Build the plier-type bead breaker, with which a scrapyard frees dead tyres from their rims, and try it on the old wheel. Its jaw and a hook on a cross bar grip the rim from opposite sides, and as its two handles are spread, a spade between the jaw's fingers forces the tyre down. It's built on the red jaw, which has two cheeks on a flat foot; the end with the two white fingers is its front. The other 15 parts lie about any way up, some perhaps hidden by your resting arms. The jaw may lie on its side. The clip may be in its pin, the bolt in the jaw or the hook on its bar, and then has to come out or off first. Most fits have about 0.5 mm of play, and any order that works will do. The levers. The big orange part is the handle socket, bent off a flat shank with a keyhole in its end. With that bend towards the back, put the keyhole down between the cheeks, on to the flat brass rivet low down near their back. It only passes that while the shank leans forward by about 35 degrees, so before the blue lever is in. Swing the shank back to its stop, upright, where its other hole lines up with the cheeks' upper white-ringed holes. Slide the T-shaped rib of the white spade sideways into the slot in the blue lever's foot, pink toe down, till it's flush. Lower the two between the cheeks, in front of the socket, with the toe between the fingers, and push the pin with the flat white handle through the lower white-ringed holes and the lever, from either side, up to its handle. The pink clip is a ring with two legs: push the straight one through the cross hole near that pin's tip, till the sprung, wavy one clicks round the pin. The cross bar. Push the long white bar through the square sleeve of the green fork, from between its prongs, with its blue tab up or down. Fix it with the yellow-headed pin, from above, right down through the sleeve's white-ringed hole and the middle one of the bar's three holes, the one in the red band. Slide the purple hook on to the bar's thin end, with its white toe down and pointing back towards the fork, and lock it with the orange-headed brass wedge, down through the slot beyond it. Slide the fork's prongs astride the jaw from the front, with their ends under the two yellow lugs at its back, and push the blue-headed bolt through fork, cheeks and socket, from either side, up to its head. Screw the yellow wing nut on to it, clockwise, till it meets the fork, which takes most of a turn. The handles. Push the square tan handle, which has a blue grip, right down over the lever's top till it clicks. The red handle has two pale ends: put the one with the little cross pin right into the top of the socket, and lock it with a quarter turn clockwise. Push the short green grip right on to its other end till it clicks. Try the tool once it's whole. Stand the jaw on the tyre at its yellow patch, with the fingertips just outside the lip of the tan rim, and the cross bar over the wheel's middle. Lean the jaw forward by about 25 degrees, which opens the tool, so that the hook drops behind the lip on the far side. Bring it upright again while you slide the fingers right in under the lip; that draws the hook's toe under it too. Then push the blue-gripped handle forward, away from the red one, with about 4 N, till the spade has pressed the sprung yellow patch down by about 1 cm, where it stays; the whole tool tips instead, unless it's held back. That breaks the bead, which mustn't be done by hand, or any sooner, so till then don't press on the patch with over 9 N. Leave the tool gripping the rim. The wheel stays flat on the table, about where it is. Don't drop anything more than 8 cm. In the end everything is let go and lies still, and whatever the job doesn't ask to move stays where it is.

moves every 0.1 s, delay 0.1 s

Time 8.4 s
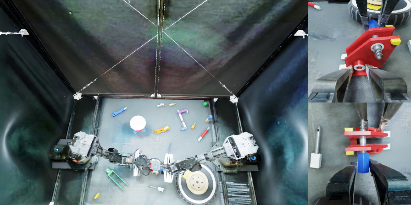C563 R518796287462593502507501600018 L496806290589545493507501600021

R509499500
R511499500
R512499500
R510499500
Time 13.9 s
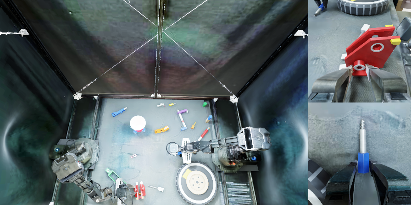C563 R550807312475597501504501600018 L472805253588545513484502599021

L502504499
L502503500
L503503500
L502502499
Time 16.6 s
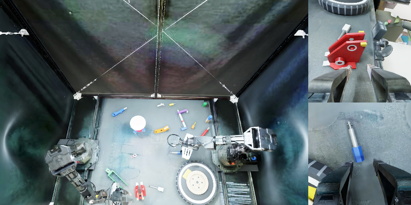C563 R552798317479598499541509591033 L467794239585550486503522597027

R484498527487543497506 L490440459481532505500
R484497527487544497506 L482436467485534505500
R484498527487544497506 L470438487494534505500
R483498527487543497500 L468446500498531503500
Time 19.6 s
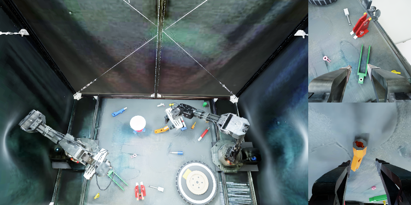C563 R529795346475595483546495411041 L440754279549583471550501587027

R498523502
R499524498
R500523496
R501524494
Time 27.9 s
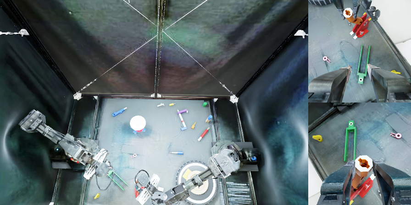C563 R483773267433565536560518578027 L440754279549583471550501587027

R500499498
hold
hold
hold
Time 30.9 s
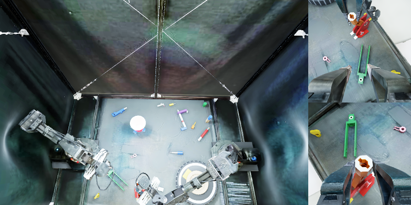C563 R484782264433565536560518578027 L440754279549583471550501587027

R500513500
R500506500
R500502501
R500501501
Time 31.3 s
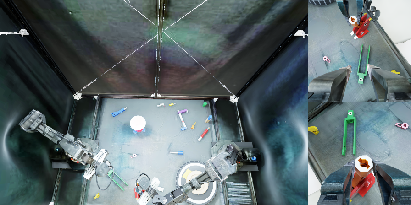C563 R484784264433565536559518578027 L440754279549583471550501587027

R500501501
R500501501
R500500501
R501500501
R501501501
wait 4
R499500500
R500502500
R500502498
R500503498
R500504497
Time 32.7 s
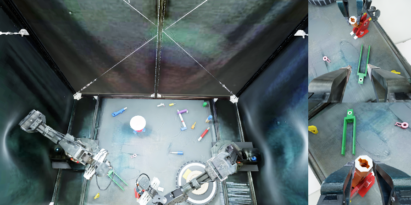C563 R484785264433565536560518578027 L440754279549583471550501587027

R500503498
R500502498
R501504496
R501506494
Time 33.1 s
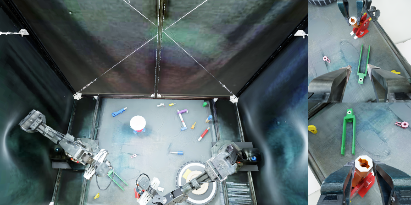C563 R484785264433565536560518578027 L440754279549583471550501587027

R501506493
R501506494
R500506493
R500505493
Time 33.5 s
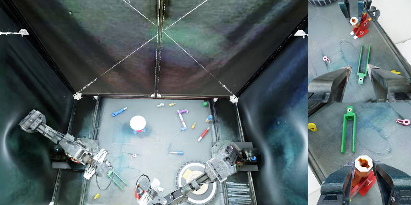C563 R484788262434565536560517578027 L440754279549583471550501587027

R500505492
R499504493
R499502493
R499501494
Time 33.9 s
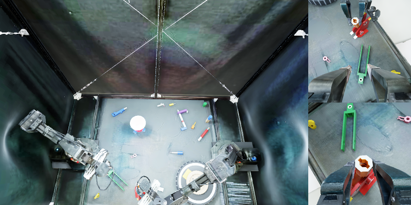C563 R485789261434565537560517578027 L440754279549583471550501587027

R499501494
R499502494
R499502495
R499502495
R500502496
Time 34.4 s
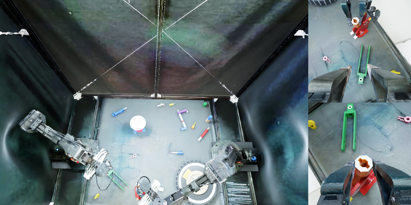C563 R484789261433565537560517578027 L440754279549583471550501587027

R500502496
R501502497
R500500500
R500500500
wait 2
R501498494509499501490
R501494490518499502490
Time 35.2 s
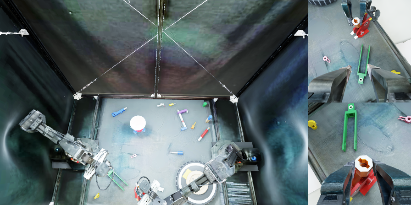C563 R484788260433562540560514579027 L440754279549583471550501587027

R502492485524499503490
R502492483526499503490
R503494483526500504490
R504495482526500504490
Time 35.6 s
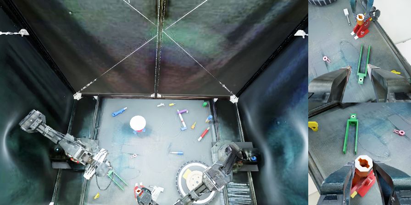C563 R485786256430547554559494581027 L440754279549583471550501587027

R504496482525500504490
R504497483525501504490
R503498489516501503490
R502498495507500502490
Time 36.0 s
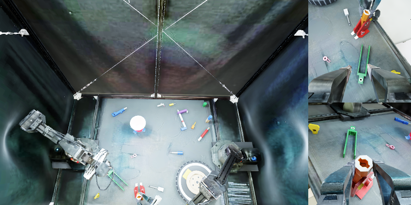C563 R485784250429527565560475576027 L440754279549583471550501587027

R501498499
hold
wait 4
R501499499501500500507 L502509524500494507500
L503518548500488514500
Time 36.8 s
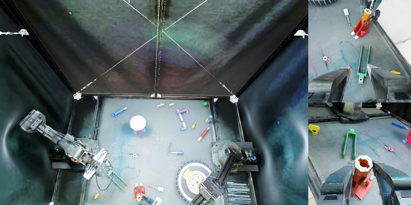C563 R486784250428526565559474576027 L440755283546584472549502587027

L506523567500481519500
L503525567498480520500
L501525564497482520500
L502522564497482519500
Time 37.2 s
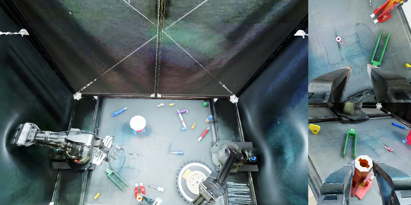C563 R486784250428526565559474576027 L442763306530594482526510596027

R499499501500500500509 L502522564498483519504
R499500502 L502522564498483519500
L503522564498483519500
L503521565498483519500
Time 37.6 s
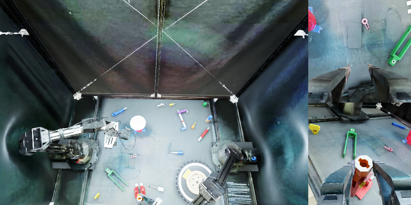C563 R486784249428526565559473576027 L444769325513598484505515599030

L502521565498483519500
L501521566499483519500
R499500501500500500515 L501521566499483519500
R500499501500501500515 L501520566499483518500
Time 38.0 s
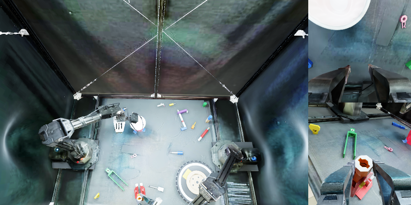C563 R486784249428526565559473576036 L447777350490598483479514597030

R499499501499501500510 L501520566499483519505
R499498501 L501519566500483519505
R499498501 L501518565500483518500
R499497501 L500517564500483518500
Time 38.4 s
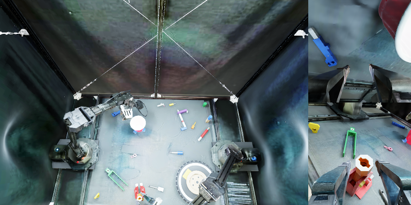C563 R486784250429526565559473576042 L450785370474594480460509591035

R508495493 L499514558500484516500
R516492485 L498512553500486515500
R527489474 L498503533500491509500
R533485466 L497496514501495504500
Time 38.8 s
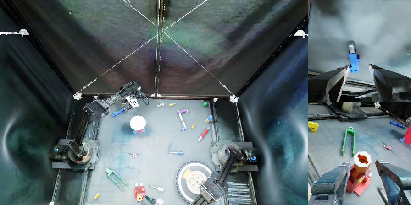C563 R490784247430526566560472575042 L452792388460588473445501584035

R537482470 L499491504
R539480478497501502500 L500491502
R531487512495504501506 L499491500
R522494541493506500506 L499490501
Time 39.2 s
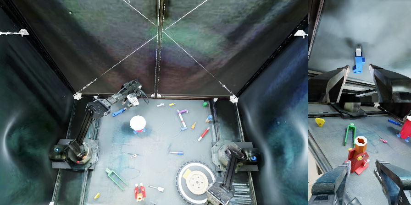C563 R503781238429527565560474576044 L451792388460588473444500583035

R514500566492508499506 L499491501
R508504580492510498500 L500492501
R508506585492510498500 L500493501
R509507584492509498500 L500494501
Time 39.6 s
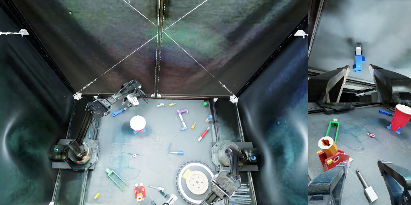C563 R507782261436534569567480572049 L451791388460588473444500583035

R511508582492509498505 L500497500
R511509581492509498505
R512510581492509498506
R513510581493509498500
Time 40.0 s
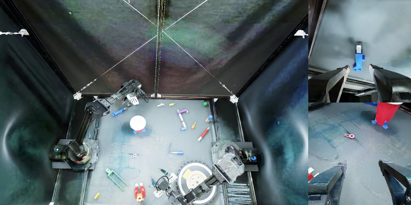C563 R510785291445543571575487565056 L451790389461588474444499583035

R513510581493509498500
R513512580492509497500
R514512580492509497505
R514512580492509498505
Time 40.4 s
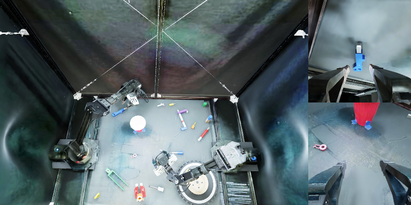C563 R513788314452551572580491559058 L451790389461588474444499583035

R515513579492509498505
R515513580492509497500
R516513578492509497500
R516513578492509497500
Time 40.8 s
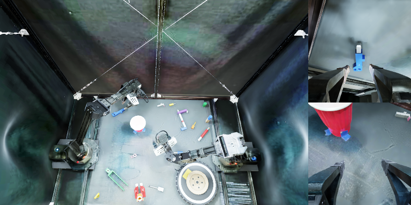C563 R516791340460558571586496551063 L451790388460588474444499583035

R517514577492509497500
R515513576492509497500
R513513576491509498500
R512515576491509498500
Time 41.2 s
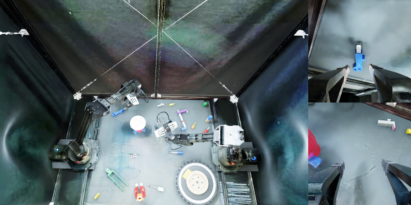C563 R520794369470567568591498542063 L451790388460588474444499583035

R512514572491509499500
R511515566492509499500
R508512545494507500500
R506509527496505500500
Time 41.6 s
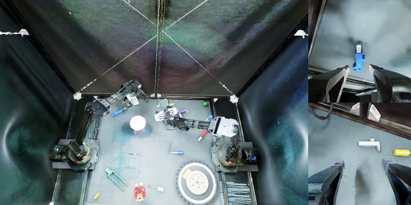C563 R523797388476571566594499535063 L451790388460588474444499583035

R502506511497502500500
R501505504
R502505503
R503505503
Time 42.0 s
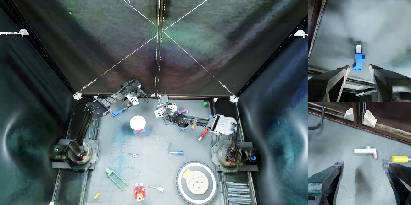C563 R523797389476573565594500534063 L451790388460588474444499583035

R503505503
R503503503
R502502502
hold
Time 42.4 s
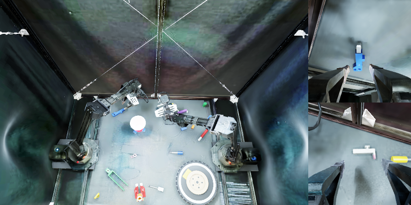C563 R523798390477573564594500533063 L451790388460588474444499583035

hold
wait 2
R498507507501500500500
R497513515
R497516518502500501500
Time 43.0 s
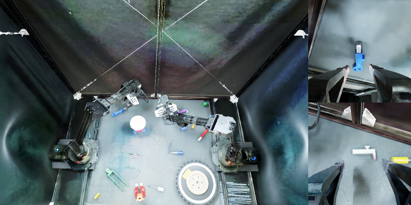C563 R523801392477573565594499534063 L451790388460588474444499583035

R498516518
R497516514
R496516511
R498510507
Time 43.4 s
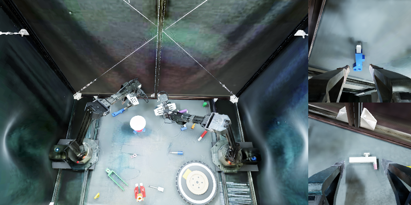C563 R522807397477572565594500534063 L451790388460588474444499583035

R498503503
hold
hold
hold
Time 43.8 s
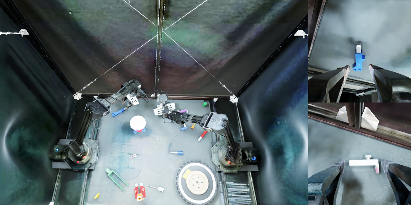C563 R522808398476572566594500534063 L451790388460588474444499583035

R500501500500501500460 L501510502
R500501500500500500460 L501520501
R500500501500500500460 L501526501
R501501500500500499460 L500530500
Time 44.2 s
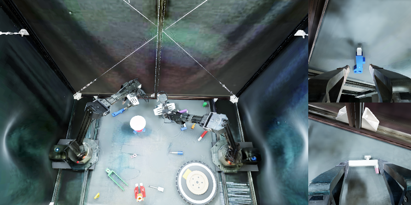C563 R521808398476572566594500534049 L452793389462589475444499583035

R502501501500500499460 L499530500
R500500500500500500460 L499529499
L499521498
L498513498
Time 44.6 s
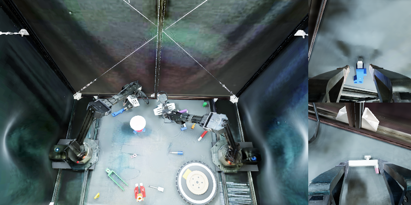C563 R521808398476572566594500534049 L452800390462589475444499583035

L498509498
L498509498
L498508498
L498508498
L499506498
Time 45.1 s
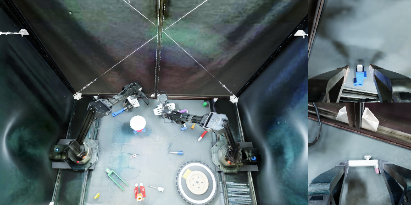C563 R521808398476572566594500534049 L452801389461588474444499583035

L499503499
L500502499
hold
hold
L500501500499500499464
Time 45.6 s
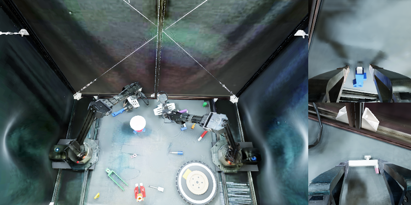C563 R521808398476572566594500534049 L452801389461588474443500582028

L501501500500500499464
L500501501500501500478
L500501501500501500491
L499501501500501500491
